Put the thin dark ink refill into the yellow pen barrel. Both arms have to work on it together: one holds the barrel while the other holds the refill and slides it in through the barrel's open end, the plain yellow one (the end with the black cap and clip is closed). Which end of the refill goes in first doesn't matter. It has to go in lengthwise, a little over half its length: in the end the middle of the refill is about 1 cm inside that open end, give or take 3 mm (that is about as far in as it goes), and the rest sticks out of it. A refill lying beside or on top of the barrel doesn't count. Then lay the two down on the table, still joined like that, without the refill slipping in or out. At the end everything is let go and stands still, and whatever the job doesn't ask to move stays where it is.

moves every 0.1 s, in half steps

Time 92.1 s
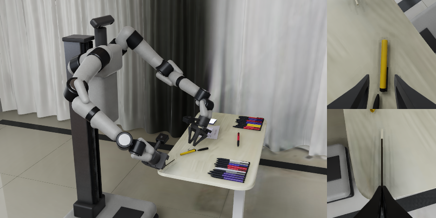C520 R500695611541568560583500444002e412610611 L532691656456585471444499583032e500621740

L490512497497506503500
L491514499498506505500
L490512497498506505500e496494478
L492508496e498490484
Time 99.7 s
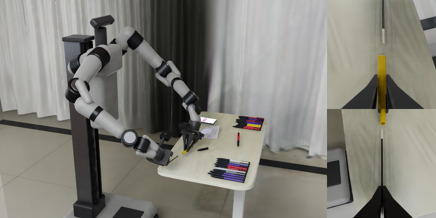C520 R505694618542567562583500444002e414611611 L525695648468583454417500556011e500623746

hold
hold
hold
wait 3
R501500502 L497500499
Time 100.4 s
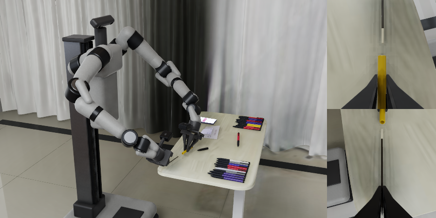C520 R505695618542568561583500444002e414611611 L525696648468583454417500556011e500623746

L497500497
R501500504 L494498496
R503500503 L494498496
R504500505 L496498495
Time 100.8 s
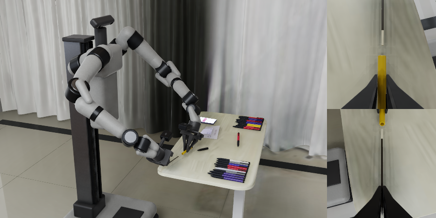C520 R505695618542568561583500444002e414611611 L525696648468583454417499556011e500624746

R502500506 L495496493
L496498495
hold
hold
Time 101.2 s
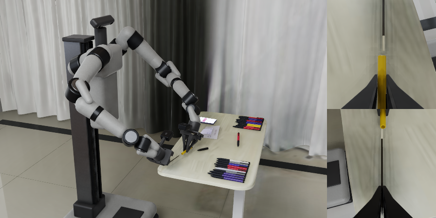C520 R505695619542567561583500444002e414611611 L525696647468583454417499556011e500624745

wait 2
L496498499
L495498498
L494496496
L497498499
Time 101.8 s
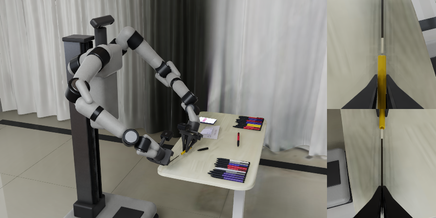C520 R505695619542567561583500444002e414611611 L524696647468583454417500556011e500624745

hold
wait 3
R503500501
R504500505
R505498507
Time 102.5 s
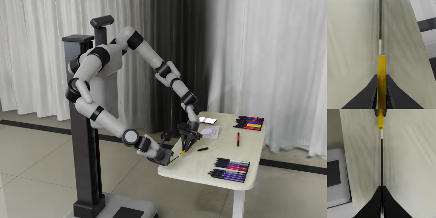C520 R505695619542568561582500443002e414611611 L523695646468583454417500556011e500624745

R506498511
R505500509
R505500507
R503498508
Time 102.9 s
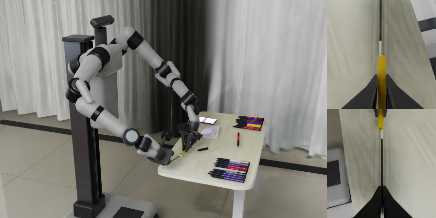C520 R506695620542568560582500443002e414611611 L524696647468583454417499556011e500624745

R502498506
R502498506
R502498506
R502498506
R502498506
R502498506
R502498506
R502498506
R501498504
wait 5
L500500500
R501500502 L503500501
R499500503
hold
hold
R499502496
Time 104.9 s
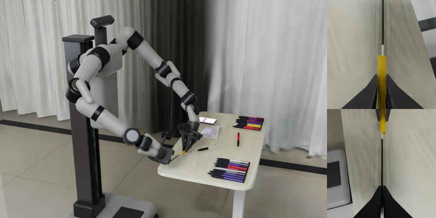C520 R506695621541567561583500444002e414611611 L524696647468583454417499556011e500624745

R497504492
R497502492
R497502492
R497502492
R497502492
R497502492
R497502492
R497502492
R498502494
R499502496
R499502496
R499502496
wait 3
R508500510
